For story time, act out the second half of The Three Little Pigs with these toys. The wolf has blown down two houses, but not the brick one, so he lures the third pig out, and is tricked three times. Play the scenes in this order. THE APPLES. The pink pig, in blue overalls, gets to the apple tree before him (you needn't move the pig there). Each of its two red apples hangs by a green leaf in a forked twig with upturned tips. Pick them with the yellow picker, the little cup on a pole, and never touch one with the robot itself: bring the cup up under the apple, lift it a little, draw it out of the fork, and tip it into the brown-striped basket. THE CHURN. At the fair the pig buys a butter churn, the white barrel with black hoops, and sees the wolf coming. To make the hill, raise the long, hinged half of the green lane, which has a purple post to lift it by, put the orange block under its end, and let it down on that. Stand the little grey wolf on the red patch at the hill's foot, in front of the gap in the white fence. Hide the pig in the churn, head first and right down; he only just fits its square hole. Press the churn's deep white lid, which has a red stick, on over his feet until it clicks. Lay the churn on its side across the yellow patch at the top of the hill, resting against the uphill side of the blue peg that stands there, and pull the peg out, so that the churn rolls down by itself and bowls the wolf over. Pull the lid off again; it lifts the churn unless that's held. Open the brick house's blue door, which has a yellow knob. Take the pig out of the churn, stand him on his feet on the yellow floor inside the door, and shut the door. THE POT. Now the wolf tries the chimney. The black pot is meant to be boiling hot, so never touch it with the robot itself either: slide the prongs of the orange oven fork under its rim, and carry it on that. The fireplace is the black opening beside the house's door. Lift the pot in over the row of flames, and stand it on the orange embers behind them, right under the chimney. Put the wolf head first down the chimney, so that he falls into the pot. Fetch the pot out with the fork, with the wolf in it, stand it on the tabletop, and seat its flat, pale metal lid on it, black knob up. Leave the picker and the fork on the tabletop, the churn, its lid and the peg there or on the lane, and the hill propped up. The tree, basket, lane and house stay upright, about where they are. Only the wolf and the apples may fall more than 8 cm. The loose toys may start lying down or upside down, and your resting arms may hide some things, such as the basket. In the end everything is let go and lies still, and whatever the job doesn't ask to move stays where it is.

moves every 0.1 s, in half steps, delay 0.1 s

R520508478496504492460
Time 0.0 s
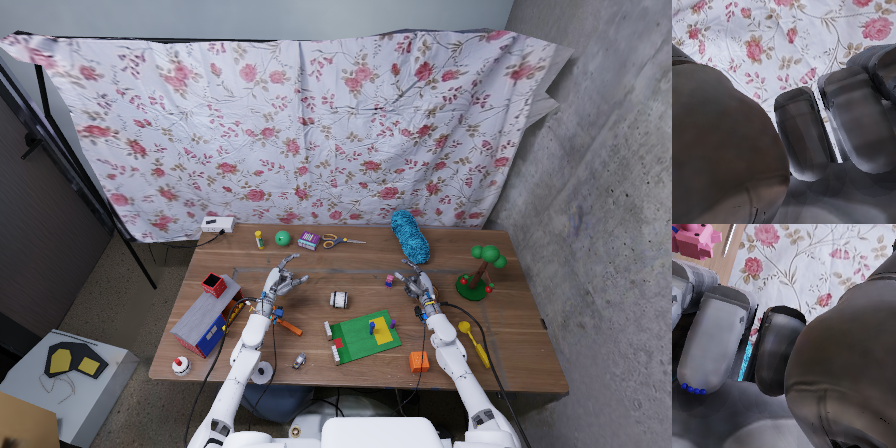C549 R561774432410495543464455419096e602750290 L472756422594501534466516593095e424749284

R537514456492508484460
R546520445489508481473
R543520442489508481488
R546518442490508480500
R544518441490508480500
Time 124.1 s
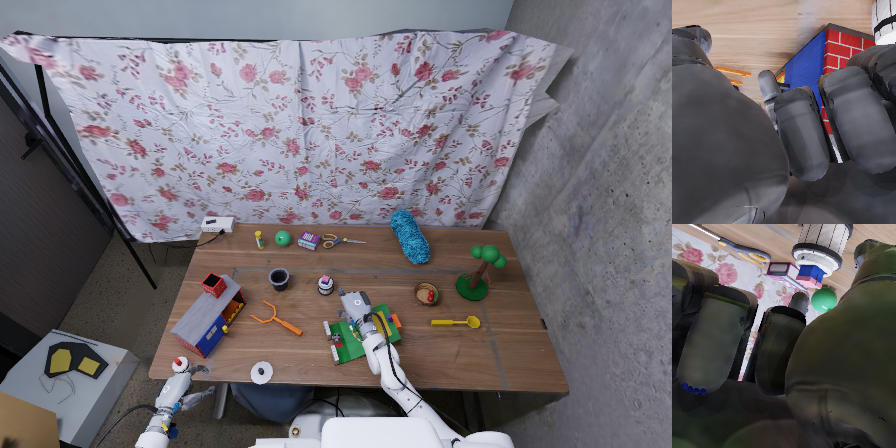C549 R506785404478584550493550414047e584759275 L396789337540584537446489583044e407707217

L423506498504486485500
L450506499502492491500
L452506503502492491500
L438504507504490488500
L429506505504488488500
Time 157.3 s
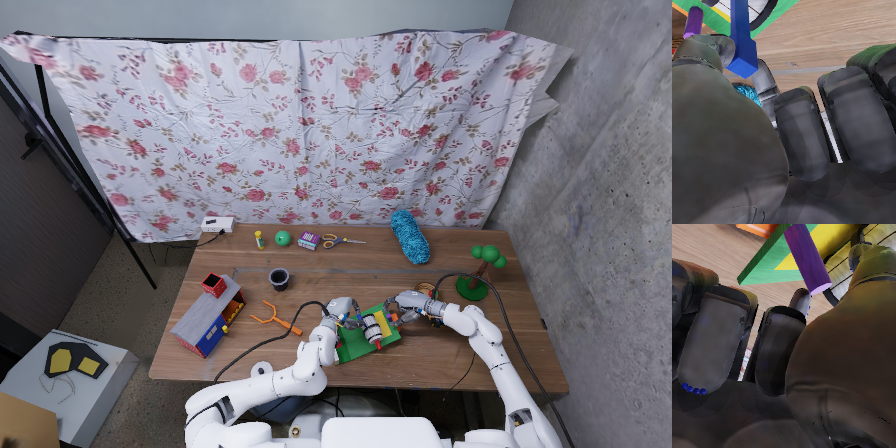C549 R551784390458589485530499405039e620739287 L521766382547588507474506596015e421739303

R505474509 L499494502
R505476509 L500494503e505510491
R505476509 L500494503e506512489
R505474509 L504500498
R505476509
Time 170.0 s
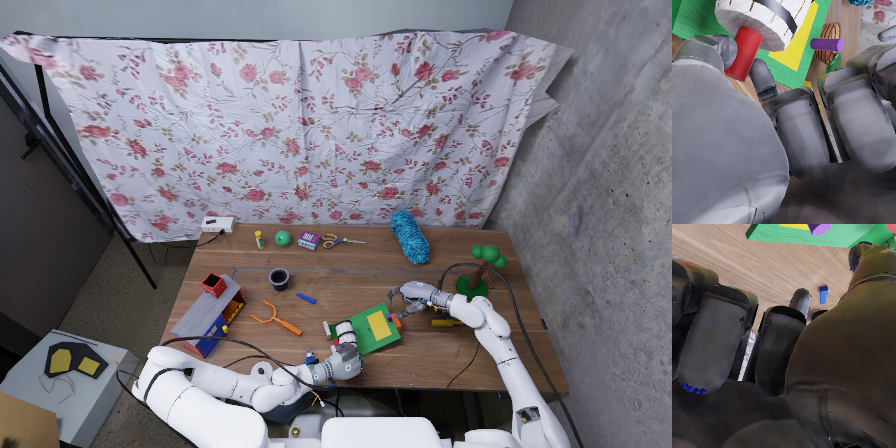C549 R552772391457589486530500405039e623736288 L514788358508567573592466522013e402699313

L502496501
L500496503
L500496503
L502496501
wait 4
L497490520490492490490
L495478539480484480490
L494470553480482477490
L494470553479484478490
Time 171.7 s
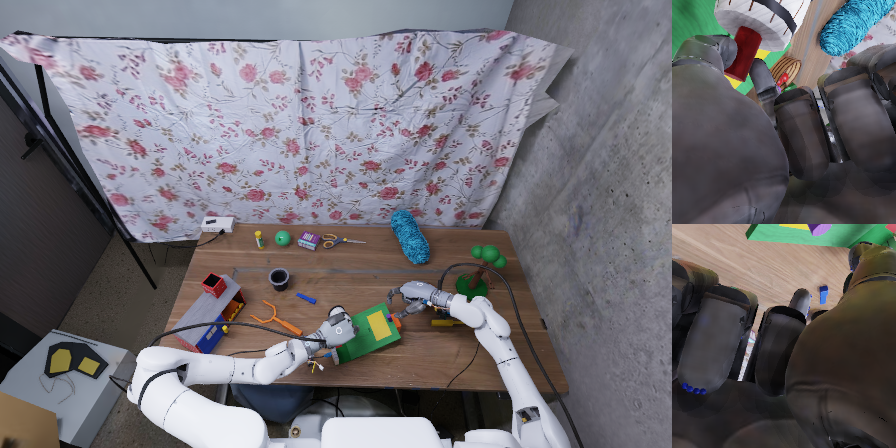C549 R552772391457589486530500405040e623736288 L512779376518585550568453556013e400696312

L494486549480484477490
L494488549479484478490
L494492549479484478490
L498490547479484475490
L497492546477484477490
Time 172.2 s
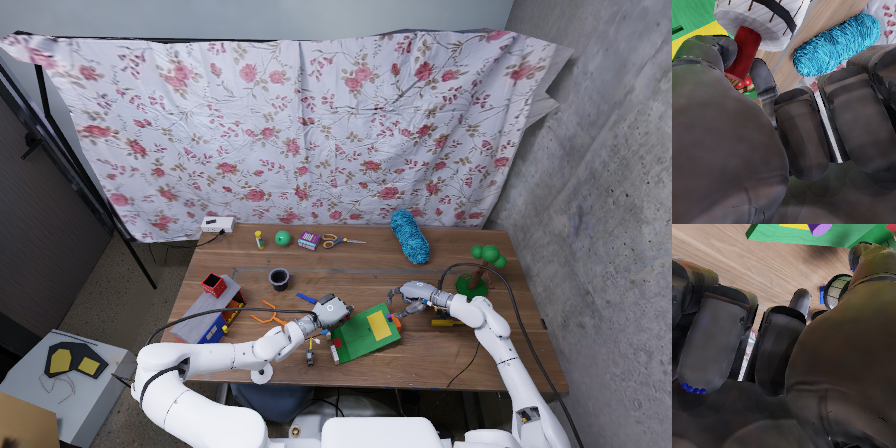C549 R552772391457589486530500405040e623736288 L510776387528588538549453574013e401696314

L497494546477484477490
L498494547480484477490e509518507
L498496547479484478490
L498498547477484477490
R478510518500506503540 L498498542480486480490
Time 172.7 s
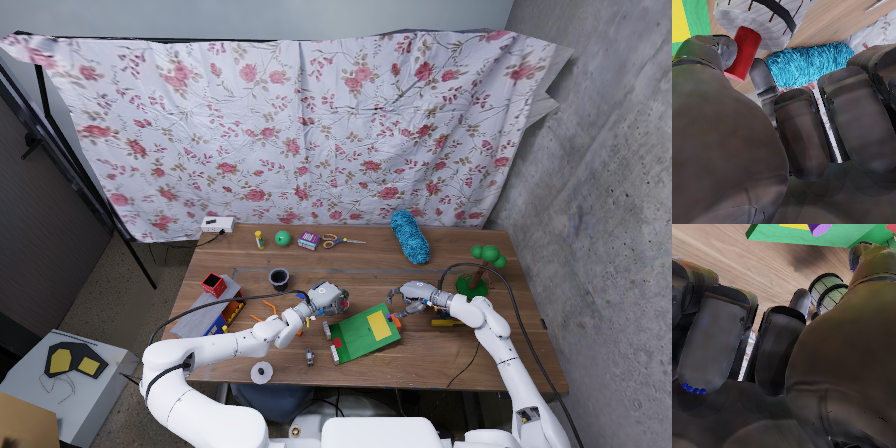C549 R552772391457589486530500405040e622736288 L509775399541588524527463589013e403698316

R457522535500510503540 L497500536484488482490
R446526536499508504519 L499502530485490483490
R445524538499508504500 L499504530485488483490
R445524543499512502500 L501506531485488483490
R446522539499510502500 L501506528484490485491
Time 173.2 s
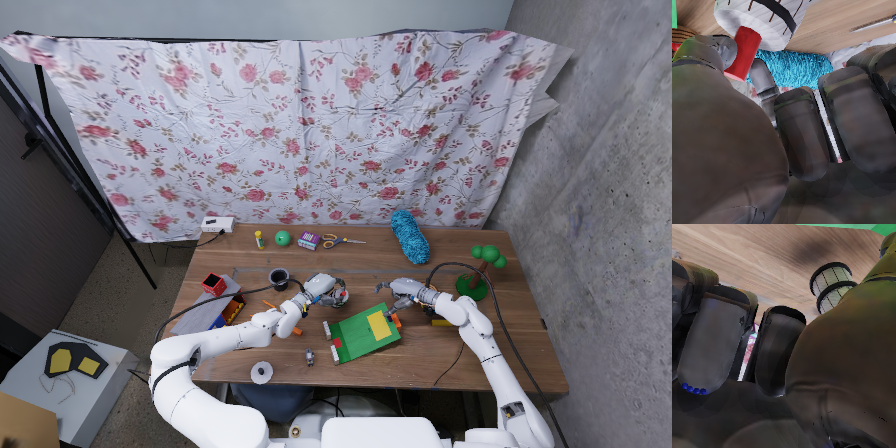C549 R543778400455589490522500402080e616741292 L507775409553583517511474596013e406701319

R445522538499508504500 L499506530484490485491
R444526542499510504500 L500508533485488483491
R446524539499510504500 L501510528485490483491
R445522538500510503500 L501510528485490483491
R444526542499510502500 L498510532484488485491
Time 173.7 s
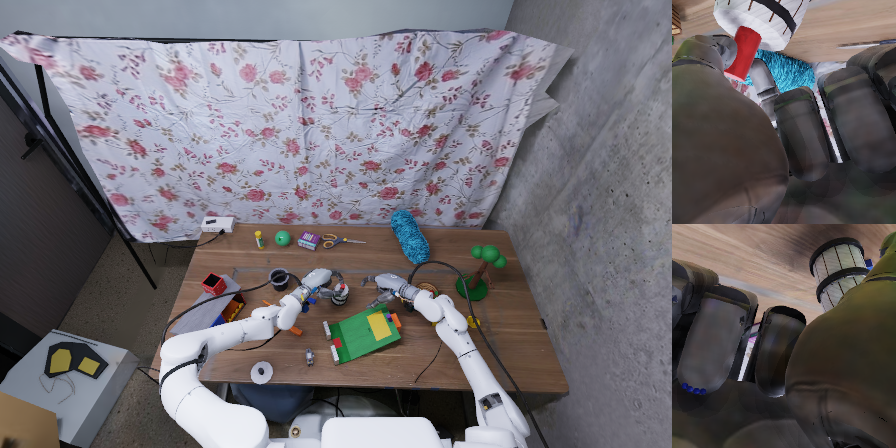C549 R529785412452588495511501401080e605745299 L506776417564576511497488599013e410704322

R445524538498510503500 L499510530484488485491
R450520534500508503500 L502512520489494489491
R458518531500506503500 L503516510495498493491
R466516524499506502500 L503516505497498495491e508520499
R474512520 L502514504497496495491
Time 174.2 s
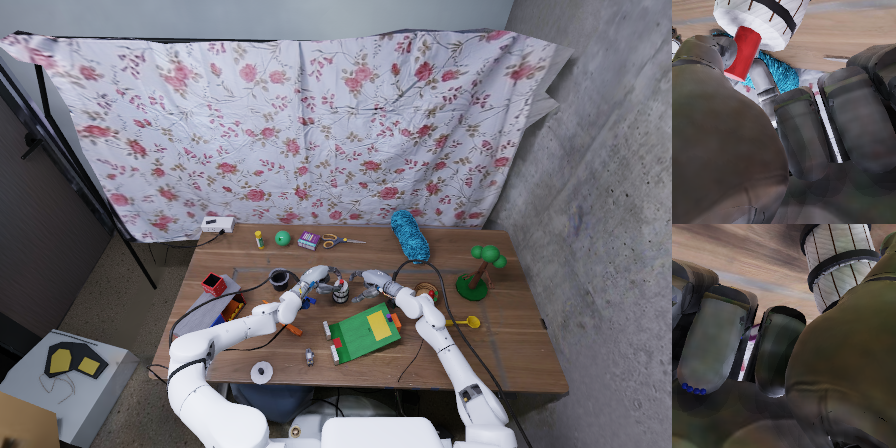C549 R519790420450587498505500400080e596747304 L506779422569572509491497600013e413707323

R476508517499504502500 L503510502
R482508514 L504508501
R487506507 L504504501498500496491
R493502505 L504508501
R496500502 L503512500
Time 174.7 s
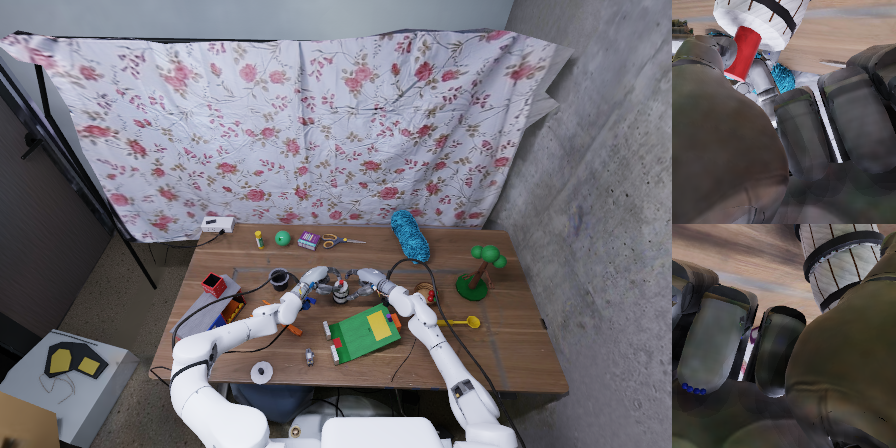C549 R515792423450586498502499400080e592747307 L506781423570571509489498599013e414710323

L504516498
L504516498
L505514497
L505510497
L502506497
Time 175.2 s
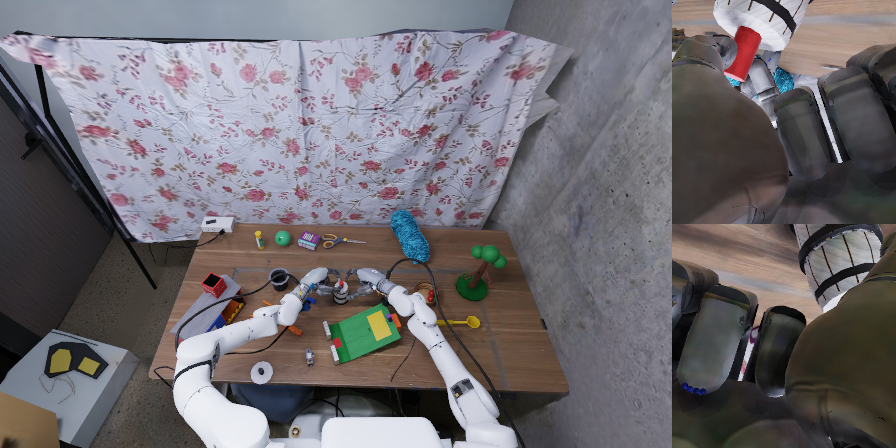C549 R515792423450586498502499400080e592747307 L506784423571570509489498599013e415712323

L502506497
L502504497
L504504495
L502504497
L502504497
L502504497
L502504497
L500504497
L500502497
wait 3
R489518501503502502500
R480532502
R478540495502498501500
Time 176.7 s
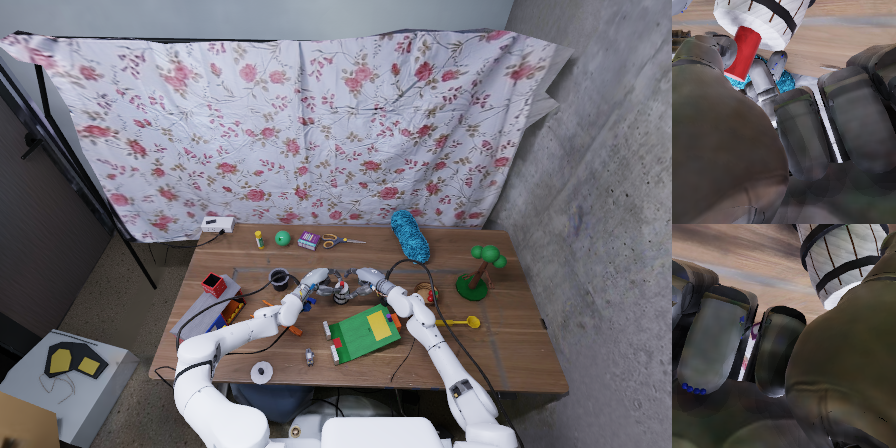C549 R513795424449586501501501400080e590747307 L506784423571570509489498599013e415712324

R484530498
R489520501
R489516501
R492508501
R494508501
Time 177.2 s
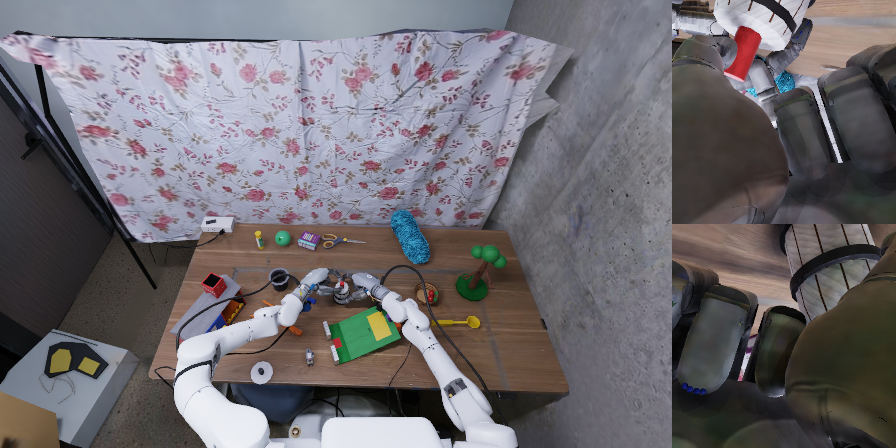C549 R510800423449586501502502400080e588747308 L506784423571570509489499599013e415712323

R494510501
R493512499
R490512500
R492508501
R497504500502500501460
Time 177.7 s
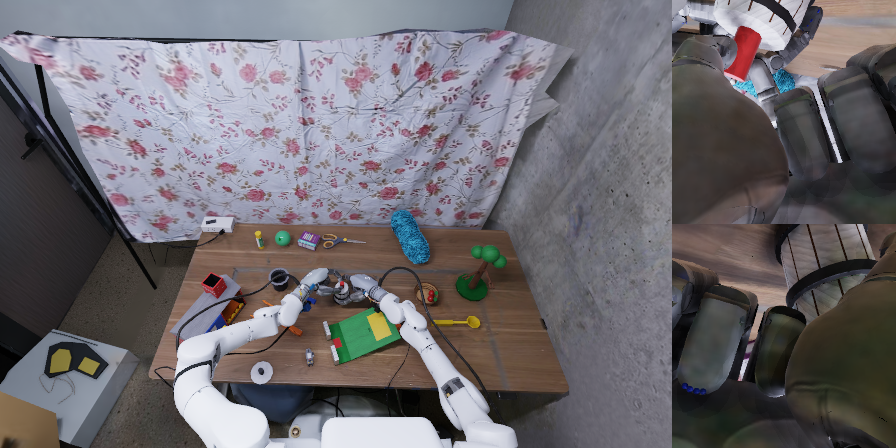C549 R509803423449586501502502400080e586747309 L506784423571570509489499599013e415712323

R500498500502500501460
R505500504500502500460
R505500504500502500460
R505500504500502500460
R505500504
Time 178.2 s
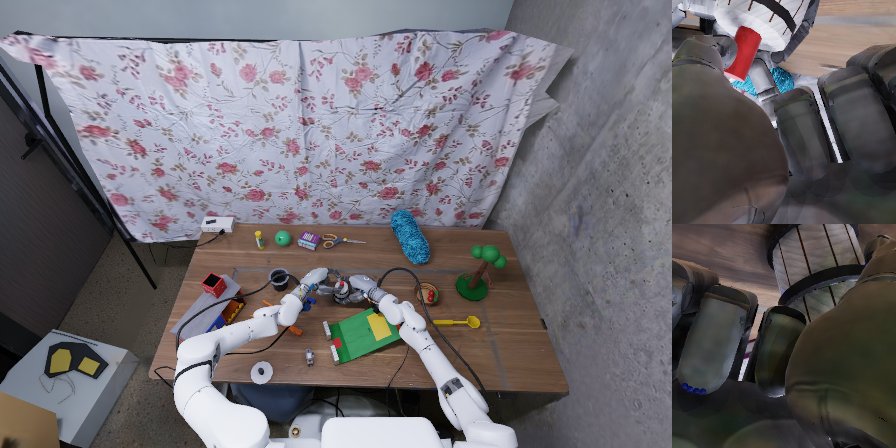C549 R508803423448586501502502400061e586747309 L506784423571570509489498599013e415712323

R505500504
R505500504
R503500502
R503500502
R503500502
R503500502
R503500502
R503500502
R503500502
R503500502
R503500502
R503500502
R503500502 L501496498
R503500502 L501490498
R503500502 L501480498
R503500502 L504472498
R505500504 L506454499
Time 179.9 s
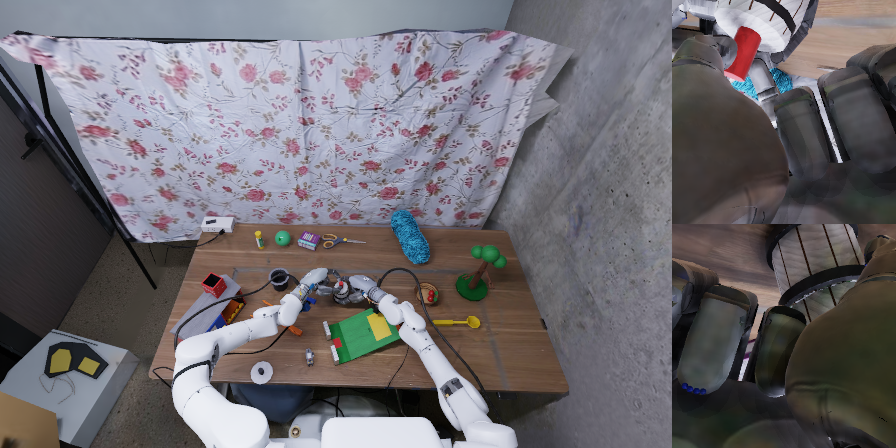C549 R507803423448585501502502400061e586747309 L505783423570571508489500599013e414710323

R506500505 L508438503
R506500505 L511426506
R509504505498500499460 L515418510505502497491
R497498498500498500460 L501440518
R495498496500498500460 L495458522507496498491
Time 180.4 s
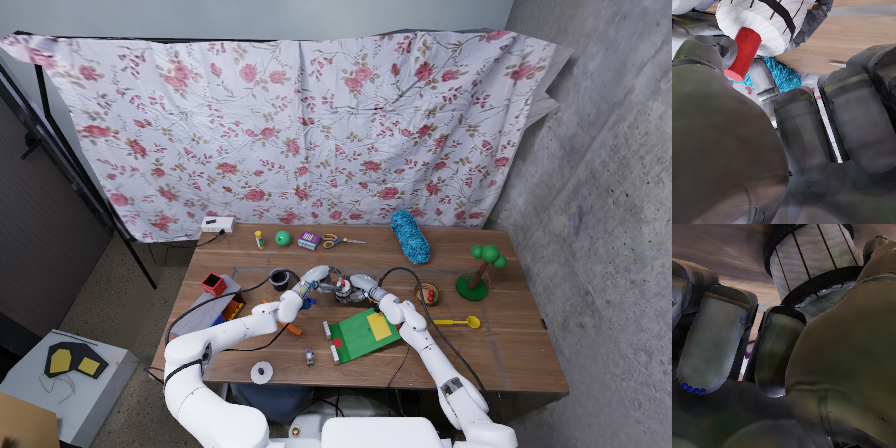C549 R509803424448586502501502400060e586747309 L507774420570571506491501600013e411706322

R494500495 L496472518
R495500496 L496476518
R497500498 L496476518
L496476518
L496480515
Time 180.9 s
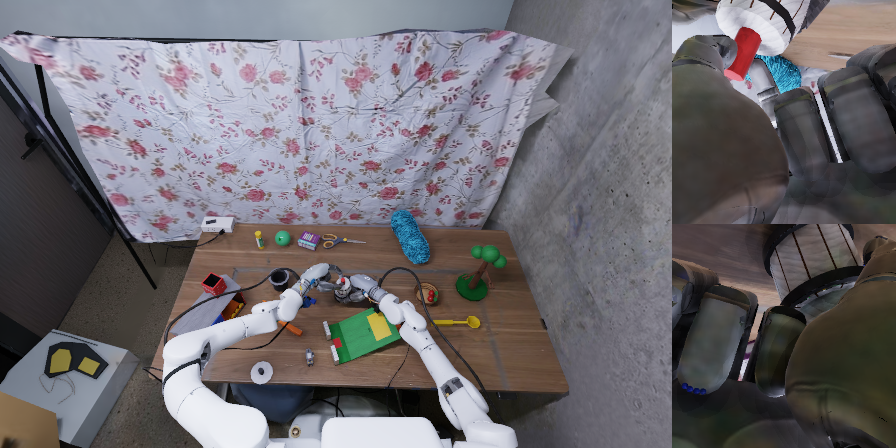C549 R508803424448586501501502400060e586747309 L507773421570571507490500599013e410705322

L496484512
L497492508
L499496504
hold
hold
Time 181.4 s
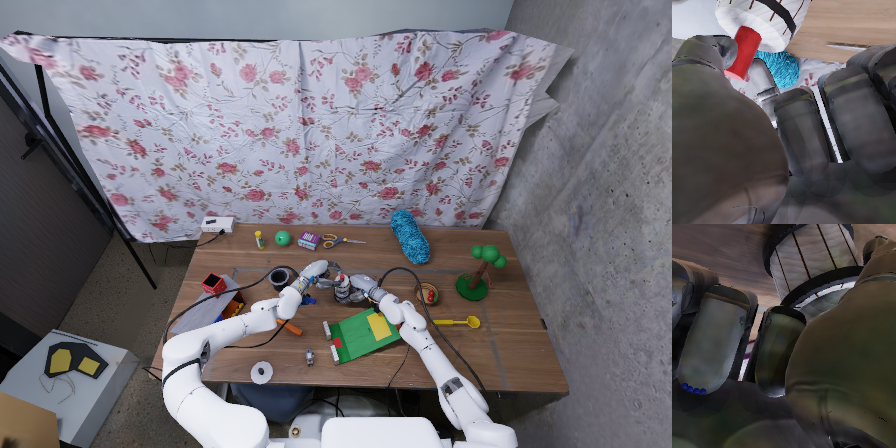C549 R508803423448586501502502400059e586747309 L506771423570570509489498599012e410705322

hold
hold
R500500500500500500525 L492500527497492500491
R500500500500500500525 L482500555496480499491
R500498500500500500520 L480496564497478498491
R508486499 L483510560497480498491
